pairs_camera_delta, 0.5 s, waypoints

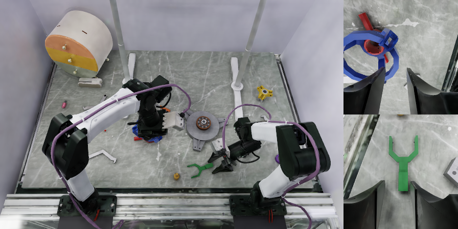R 158 200 970, -84 48 26, -31 -80 51, 41. L -82 68 915, 22 55 81, -6 83 -55, 35. Camera 954, 4 -51 -86

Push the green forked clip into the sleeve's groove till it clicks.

R: position x=-1 y=-5 z=+9 rotation rx=+2.8 ry=-0.5 rz=+0.4 grip=-17 | L: position x=+0 y=+0 z=+0 grip=+1
